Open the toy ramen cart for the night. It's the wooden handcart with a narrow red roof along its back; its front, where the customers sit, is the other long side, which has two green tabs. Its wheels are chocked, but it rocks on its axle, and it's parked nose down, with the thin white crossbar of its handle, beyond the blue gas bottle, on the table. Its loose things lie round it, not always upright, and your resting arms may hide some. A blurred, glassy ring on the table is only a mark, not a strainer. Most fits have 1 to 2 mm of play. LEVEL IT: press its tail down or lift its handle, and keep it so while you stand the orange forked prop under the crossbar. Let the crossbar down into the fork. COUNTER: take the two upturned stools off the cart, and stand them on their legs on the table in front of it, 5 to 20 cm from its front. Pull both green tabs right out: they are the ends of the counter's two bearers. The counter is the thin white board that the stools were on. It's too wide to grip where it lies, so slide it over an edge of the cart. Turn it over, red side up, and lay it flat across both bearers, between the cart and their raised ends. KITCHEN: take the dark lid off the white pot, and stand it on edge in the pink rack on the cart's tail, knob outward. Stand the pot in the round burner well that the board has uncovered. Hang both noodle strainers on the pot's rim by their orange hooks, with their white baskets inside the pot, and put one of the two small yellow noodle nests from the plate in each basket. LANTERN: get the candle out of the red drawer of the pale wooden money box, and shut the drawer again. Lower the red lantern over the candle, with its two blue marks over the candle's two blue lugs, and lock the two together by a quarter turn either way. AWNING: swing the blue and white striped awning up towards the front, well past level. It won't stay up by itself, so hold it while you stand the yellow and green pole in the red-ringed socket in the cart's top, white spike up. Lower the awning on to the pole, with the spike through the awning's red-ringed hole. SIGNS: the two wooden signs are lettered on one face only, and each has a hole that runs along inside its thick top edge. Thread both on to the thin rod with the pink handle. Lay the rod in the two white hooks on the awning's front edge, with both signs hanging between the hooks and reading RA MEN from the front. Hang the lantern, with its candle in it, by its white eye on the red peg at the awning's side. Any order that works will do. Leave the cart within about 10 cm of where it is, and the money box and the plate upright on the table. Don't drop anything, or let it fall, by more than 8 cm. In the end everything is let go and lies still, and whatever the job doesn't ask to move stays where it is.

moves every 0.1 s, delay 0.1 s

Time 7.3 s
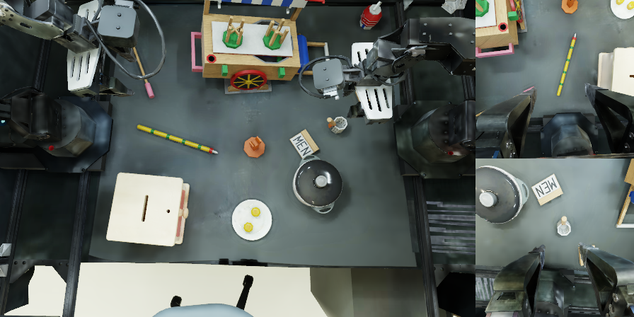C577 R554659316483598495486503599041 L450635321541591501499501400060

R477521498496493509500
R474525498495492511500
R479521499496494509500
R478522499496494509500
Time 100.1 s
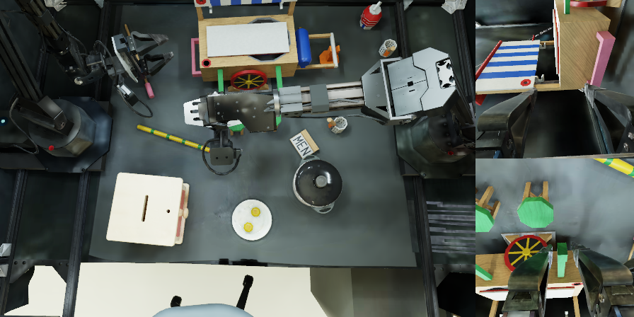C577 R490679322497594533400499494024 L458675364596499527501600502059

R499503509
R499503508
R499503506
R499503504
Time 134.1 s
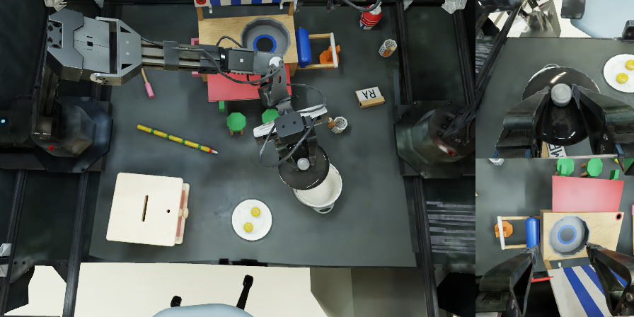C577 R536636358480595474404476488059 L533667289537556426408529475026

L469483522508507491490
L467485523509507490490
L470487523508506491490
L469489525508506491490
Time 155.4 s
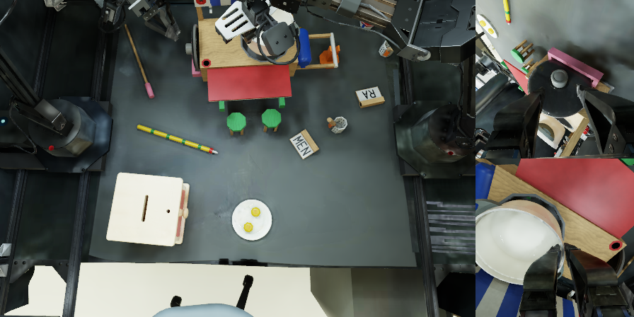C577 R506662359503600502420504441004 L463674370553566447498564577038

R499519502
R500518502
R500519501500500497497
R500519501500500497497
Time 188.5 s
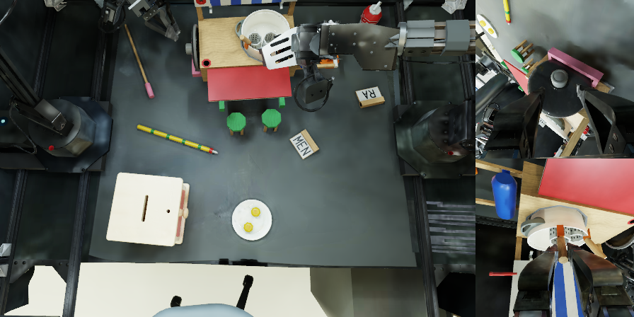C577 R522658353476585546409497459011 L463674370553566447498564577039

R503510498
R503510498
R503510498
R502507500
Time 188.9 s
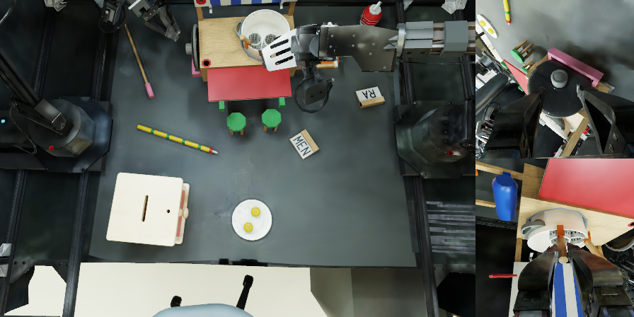C577 R523660352477586546409498459011 L463674370553566447498564577039

R501504500
R501502500
hold
hold
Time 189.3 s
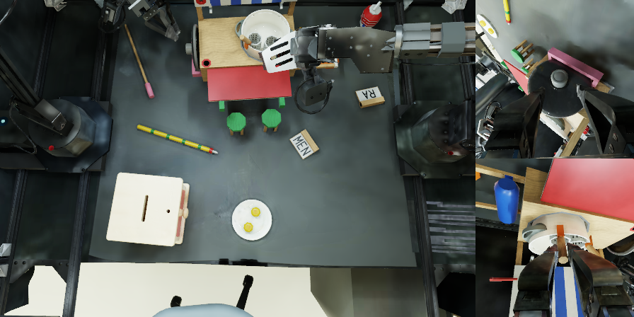C577 R523661352478586546409499459011 L463674370553566447498564577039

R500500500500500500516
R500500500500500500516
R500500500500500500512
hold
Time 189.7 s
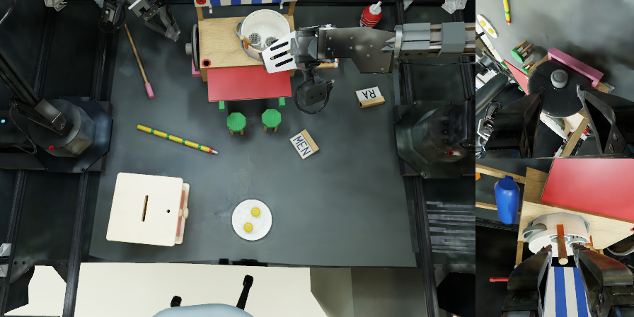C577 R523661352478586546409499459025 L463674370553566447498564577039

hold
hold
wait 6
R502491495500500500513
R505481489500500500513
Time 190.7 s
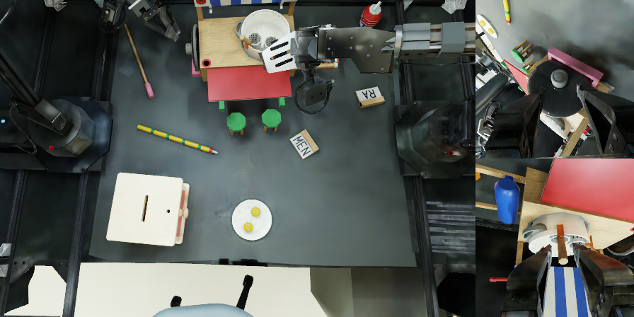C577 R523661352479586546409499459030 L463674370553566447498564577039

R506472485500500501507
R505465483
R500480475497504502500
R496496467495509502500
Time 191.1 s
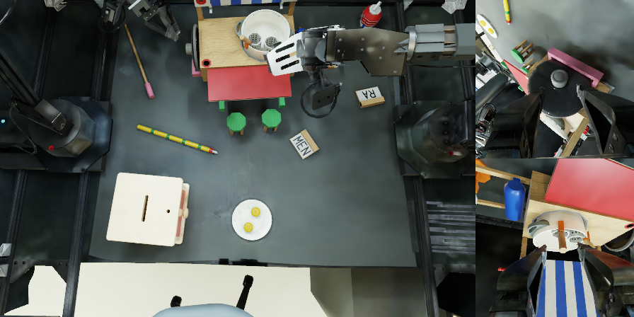C577 R525655347480587546408500460037 L463674370553566447498564577039

R494505465494511502500
R493511464493511502500
R492512464493512502500
R493511465493511501500
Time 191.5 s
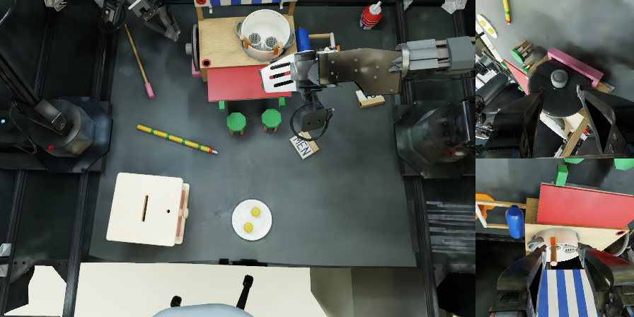C577 R524657335484589542404496474037 L463674370553566447498564577039

R493512464493511501500
R492512462493512501500
R492511464493511501500
R492511463492511501500
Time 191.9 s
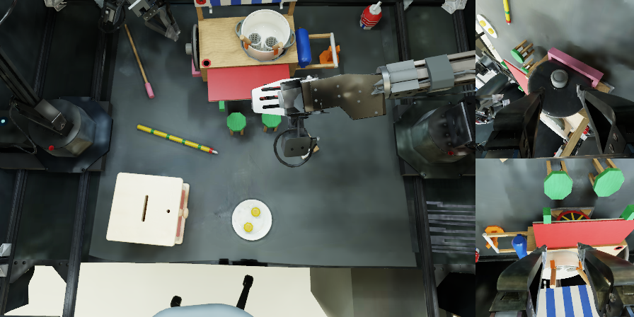C577 R521664321490593536401493491037 L463674370553566447498564577039

R493512463492512502500
R493511464493511502500
R493511463493511502500
R492512461492512501500
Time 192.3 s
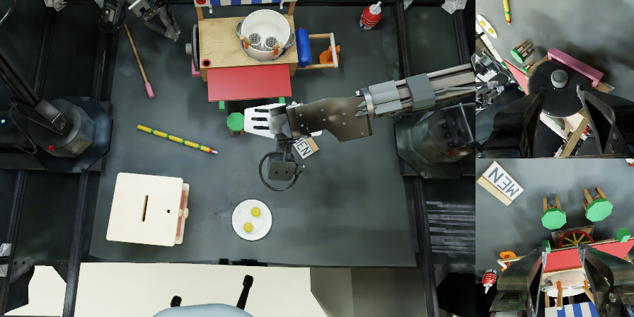C577 R519669309494595530401492506037 L463674370553566447498564577039

R492511463492511501500
R493511463492511501500
R492511461492512502500
R492509463492511502500
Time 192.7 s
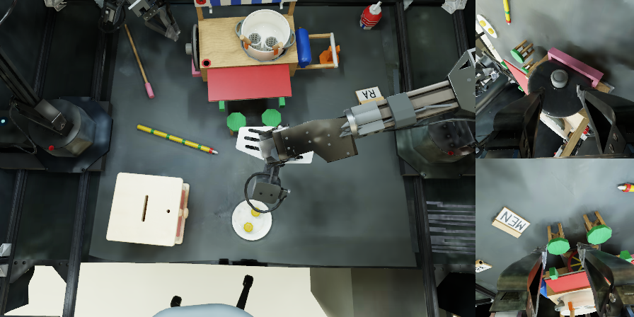C577 R517675297498597522403492522037 L463674370553566447498564577039

R492509462492511502500
R492510461492512502500
R492510463492512502500
R492509461492511502500
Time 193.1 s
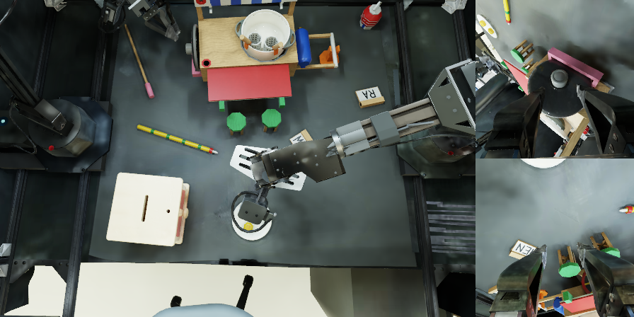C577 R515680286500599516407494536037 L463674370553566447498564577039

R491510459491512503500
R492509462492511503500
R492507465492510502500
R492504469493508502500
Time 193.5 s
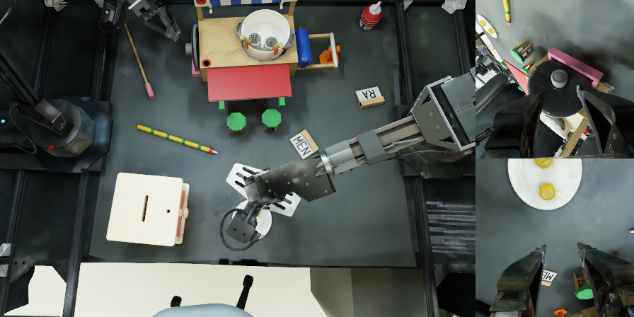C577 R513686273500600507414497551037 L463674370553566447498564577039

R493503474494507502500
R494500478495506503500
R494498481495505503500
R494497484495504502500
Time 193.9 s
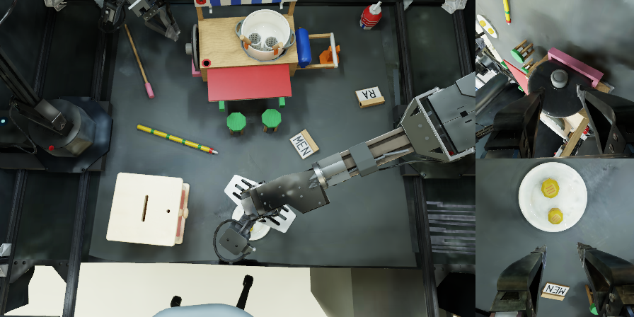C577 R512689266500600503418498557037 L463674370553566447498564577039

R495496487496503502500
R496497491497502502500
R496499493498501502500
R496500494
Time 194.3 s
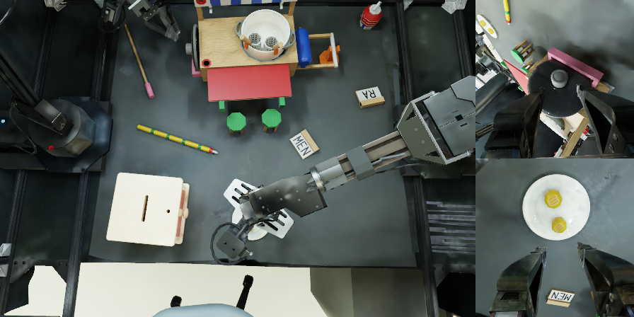C577 R511690265500600501420499560037 L463674370553566447498564577039

R497502495
R497499495
R498496496
R499495496
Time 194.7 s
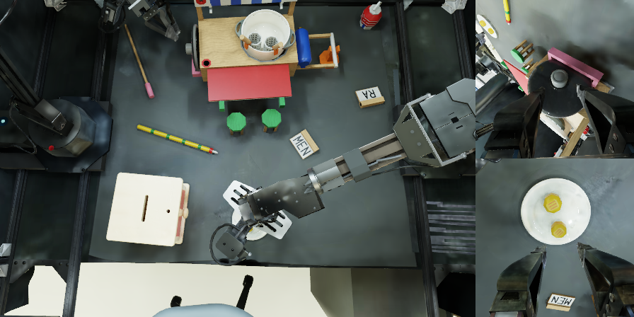C577 R511692264500600501420499560037 L463674370553566447498564577039

R499495496
R499494496
R499494496
R499495497
R499495498
R498495499
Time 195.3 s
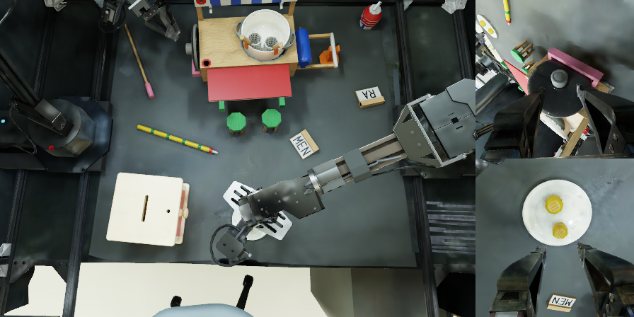C577 R511692263500600500420499560037 L463674370553566447498564577039

R499495499
R498495499
R498495499
R499496499
R499497500
R500498500
hold
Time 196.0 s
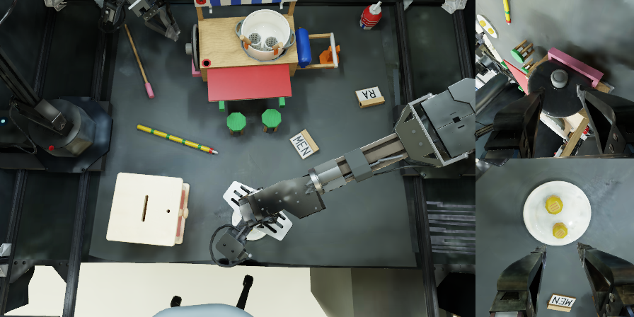C577 R511691263499600500420499560037 L463674370553566447498564577039

hold
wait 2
R499509500500499500500
R499516499500498500500
R500517499
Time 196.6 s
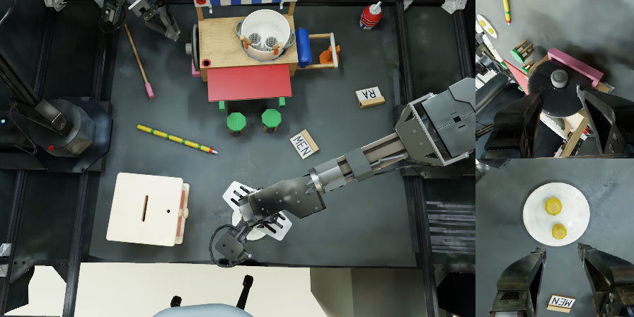C577 R509691263497600499420498560037 L463674370553566447498564577039

R503521501
R505524501501499498500
R506525502501499497500
R506523502501499497500
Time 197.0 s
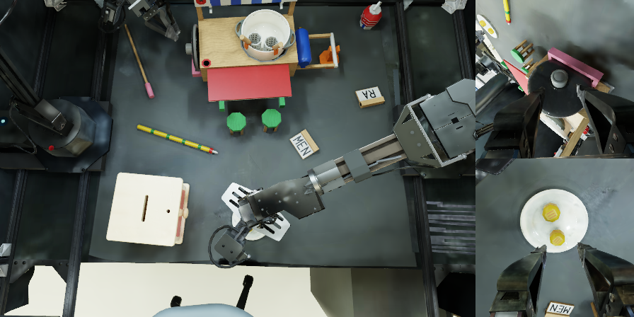C577 R509694262495600498419497559037 L463674370553566447498564577039

R505522503502499497500
R506521502502499497500
R506522502501499497500
R506521502501499496500
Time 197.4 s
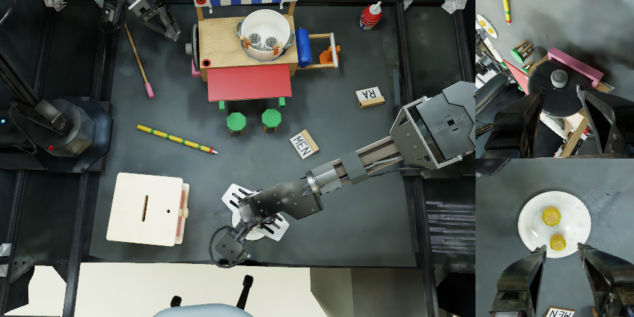C577 R509697262495600498419497559037 L463674370553566447498564577039

R506517502501499497500
R506514503502499497500
R505512503502499497500
R506513503502499497500
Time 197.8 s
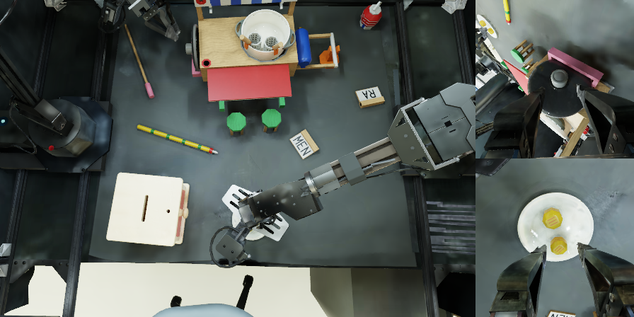C577 R509698262495600498419497559037 L463674370553566447498564577039

R505512503501500497500
R505510502
R503506501
R502503501
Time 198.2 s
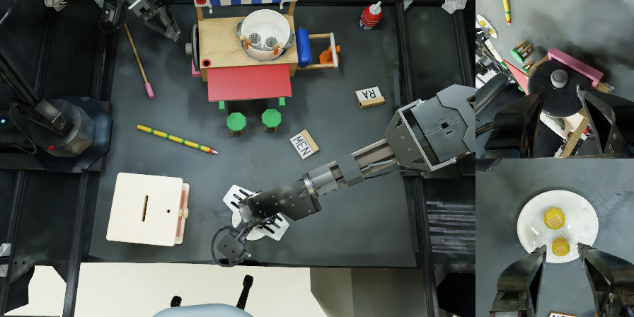C577 R510701263498600499419498558037 L463674370553566447498564577039

hold
hold
hold
R500501500500500500475
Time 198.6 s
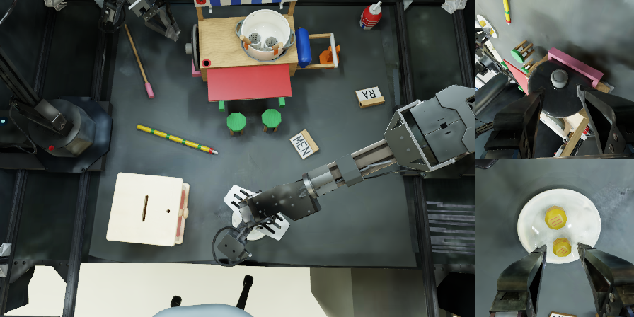C577 R510701263498600499419499558037 L463674370553566447498564577039

R500501500500500500475
R499499500500500500486
R499499500500500500491
R500500501500500500491
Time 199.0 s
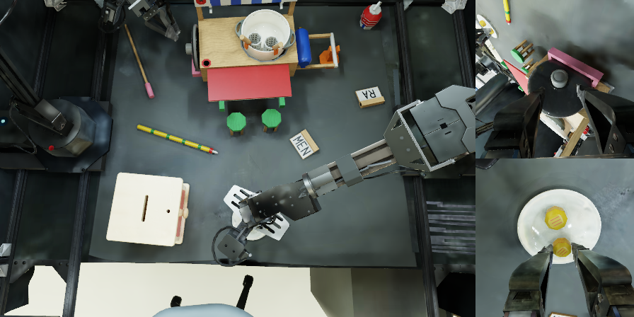C577 R510701263498600499419499558022 L463674370553566447498564577039

R499500501500500500491
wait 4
R499485501
R499470500
R495452509500497501490
R490438517499495503490
R486431526499494504490
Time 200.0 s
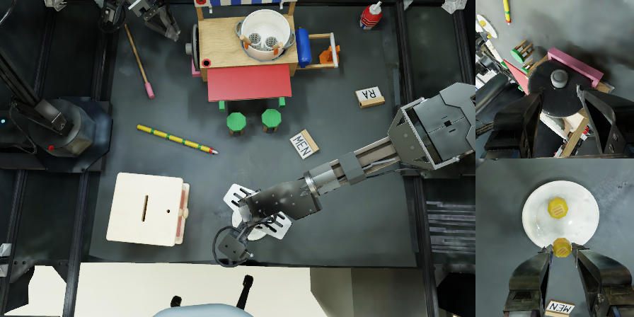C577 R511694264501600500417501555022 L463674370553566447498564577039

R486432530499493504490
R488434531499493504490
R489434532499492504490
R490435534499492504490
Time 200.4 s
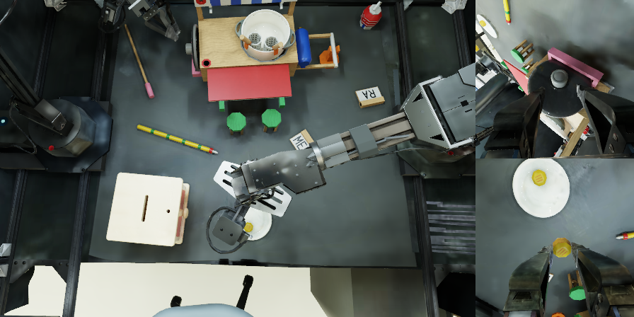C577 R507672275500600500411500545022 L463674370553566447498564577039

R491435535499492504490
R492437537499492505490
R494439539499491505490
R496442541500490505490
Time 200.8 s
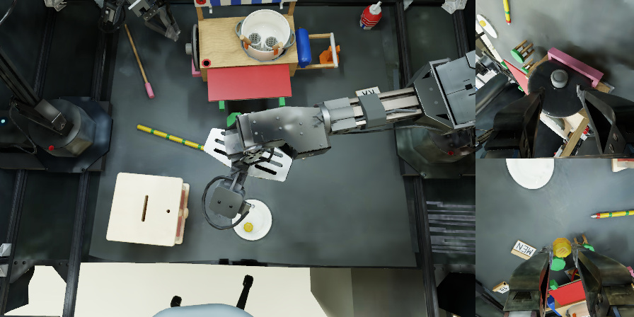C577 R504654288498600499406498534022 L463674370553566447498564577039

R497444544500489505490
R500448547500488505490
R501453551501488505490
R503463547501489504490
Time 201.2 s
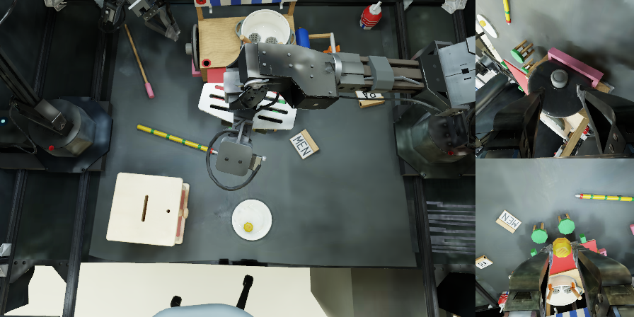C577 R503640302495600499402495520022 L463674370553566447498564577039

R504472543501490503490
R505479539502491502490
R506487539502490501490
R506493541502490500490
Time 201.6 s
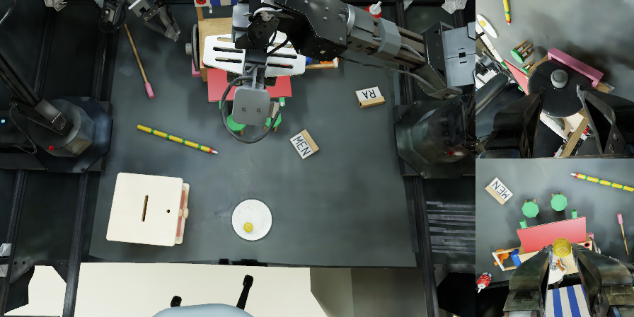C577 R505631319492600500400492503022 L463674370553566447498564577039

R507495542501490500490
R509500541501490499490
R511505540501490499490
R511509537501490499490
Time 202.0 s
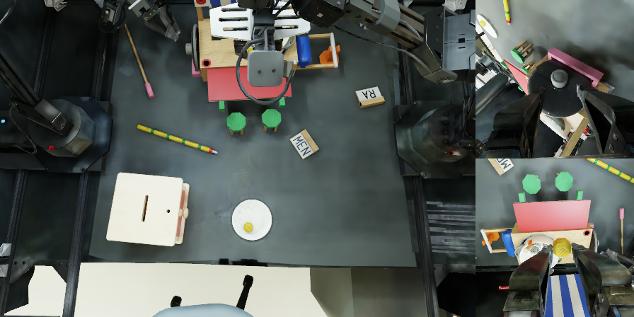C577 R507633332494600500401494490022 L463674370553566447498564577039

R513511535501491499490
R514515533500491499490
R514517531500492499490
R514520529501492499490
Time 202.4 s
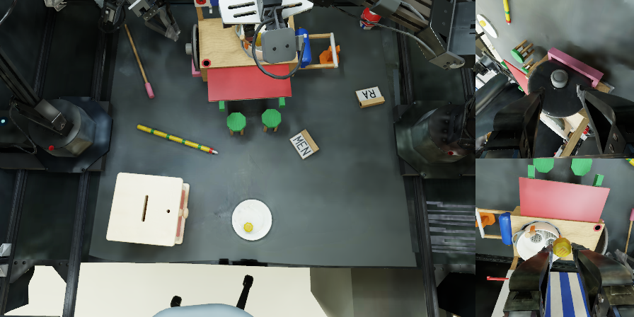C577 R511639344497600500403497477022 L463674370553566447498564577039

R515523527500493499490
R515523525500493500490
R510512517501496500490
R509510514501497501490
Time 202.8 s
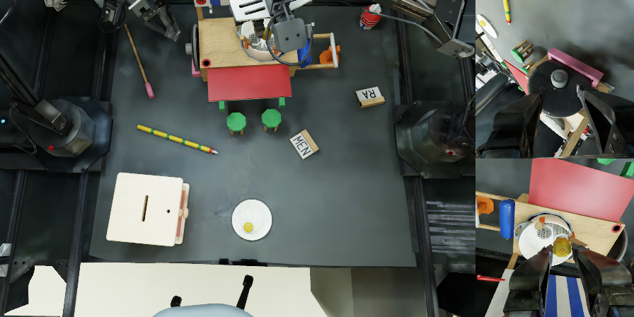C577 R515649354499600499405499468022 L463674370553566447498564577039

R509512511500496500490
R509513512500496501490
R509510512500497501490
R508507509
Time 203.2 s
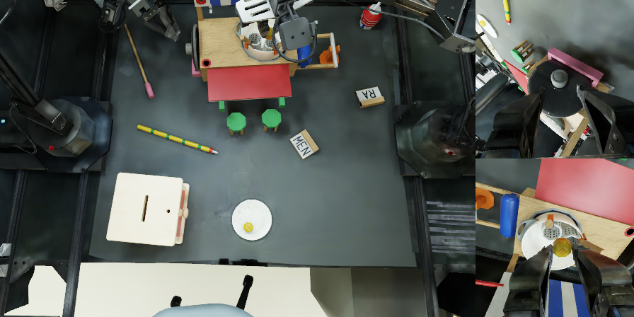C577 R517655358500600499407500463022 L463674370553566447498564577039

R506504506501498500490
R506503505
R504502503
R503503503
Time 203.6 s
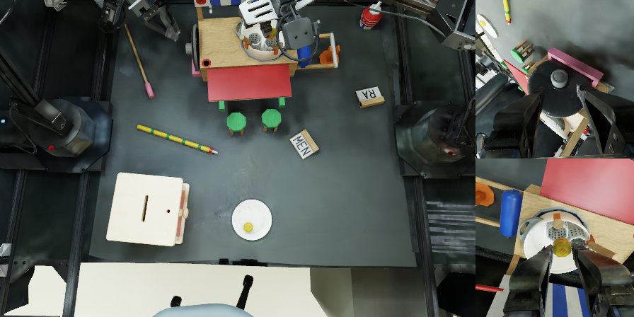C577 R519658360500600499408500461022 L463674370553566447498564577039

R503503502
R503504501
R503501501
R503498502
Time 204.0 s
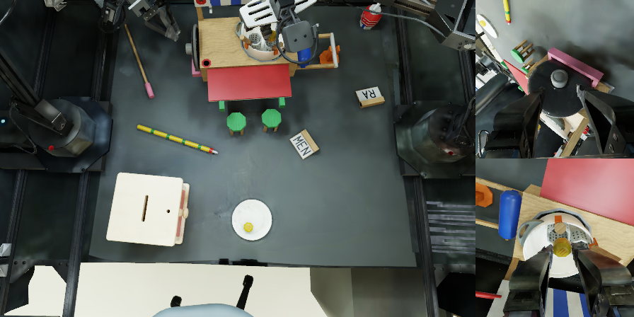C577 R519661360500600499408500461022 L463674370553566447498564577039

R503496501
R503496501
R503495501
R503496501
R502496502
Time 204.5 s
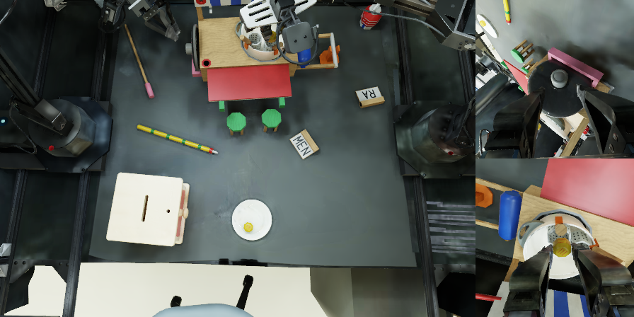C577 R519661360500600499408500461022 L463674370553566447498564577039

R501497501
hold
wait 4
R500503500
R500506499
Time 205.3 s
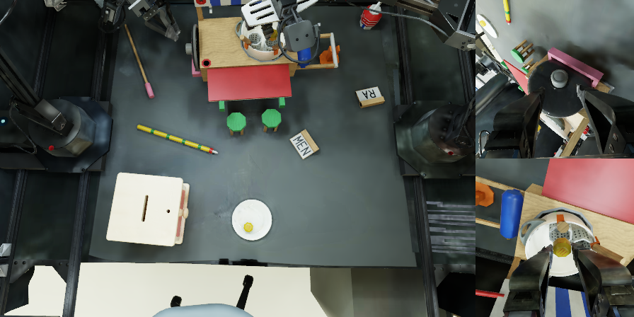C577 R519661361500600500408500461022 L463674370553566447498564577039

R500508499
R500509500
R500508500
R500508500
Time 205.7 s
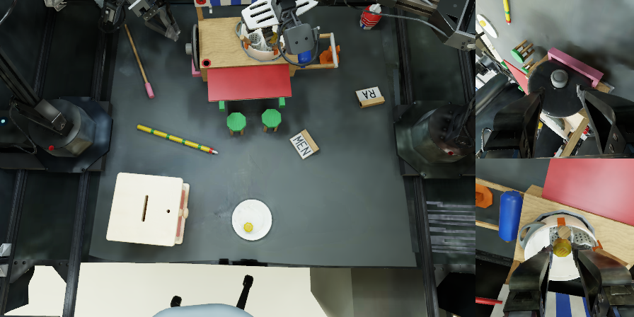C577 R520663360500600500408500461022 L463674370553566447498564577039

R500508500
R499507500
R499505500
R500503500
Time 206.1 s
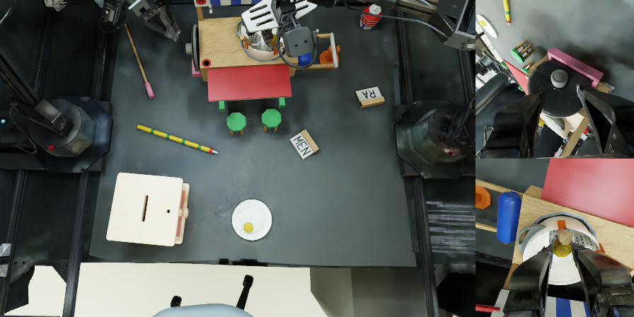C577 R520665360499600500408499461022 L463674370553566447498564577039

R500503500
R500503500
R500502500
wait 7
R500502499
hold
R500501500499500501514
R500501500499500500508
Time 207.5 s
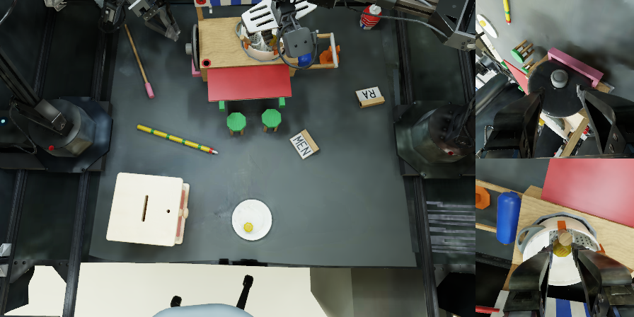C577 R519665360499600500408499461025 L463674370553566447498564577039

hold
hold
hold
hold
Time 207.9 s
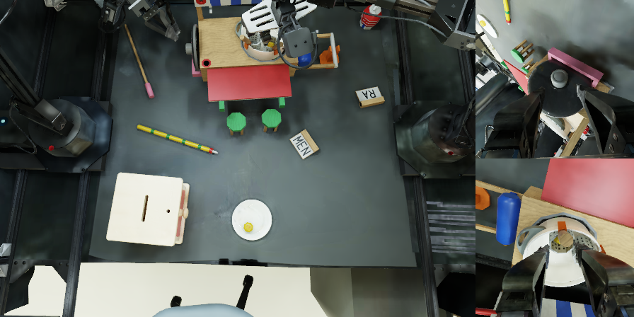C577 R520666360500600499408499461030 L463674370553566447498564577039

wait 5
R499488499501500501508
R499477499501500501508
R500469500500500500505
R500464499
R490462483501503502500
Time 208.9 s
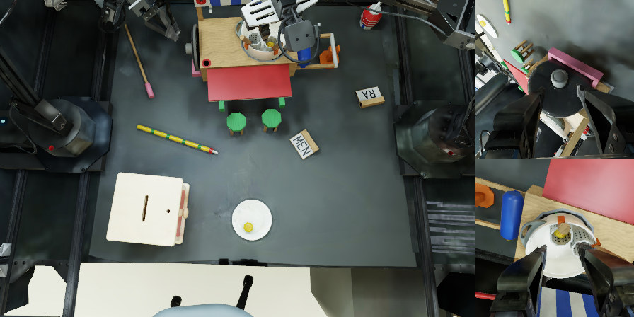C577 R520658360500600499408500461037 L463674370553566447498564577039

R480462467501506502500
R476471456501506502500
R476481453500504501500
R479486459500504501500
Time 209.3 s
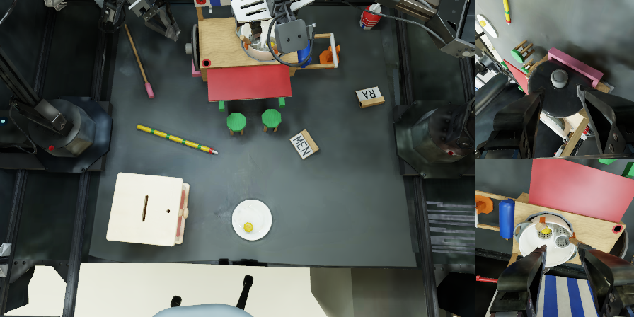C577 R513648349498600500405498469037 L463674370553566447498564577039

R487491475
R489496473500503501500
R487499467500505501500
R484499458500505501500
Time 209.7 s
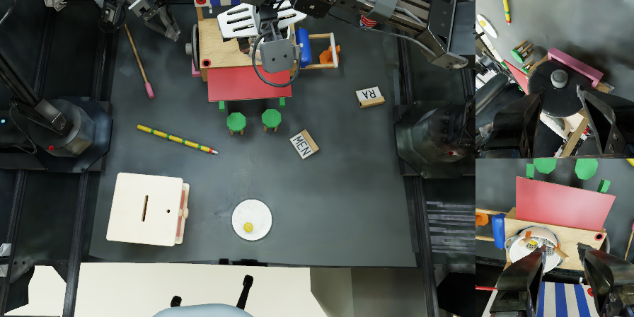C577 R508646340498600500403498475037 L463674370553566447498564577039

R488499468
R491502469500503501500
R491504467500505501500
R489507460500505501500
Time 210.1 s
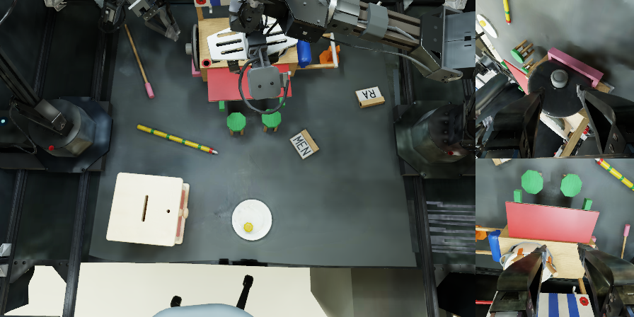C577 R504647330497600499402497481037 L463674370553566447498564577039

R492506468
R493507469500502501500
R493510468500504501500
R493514462499505500500
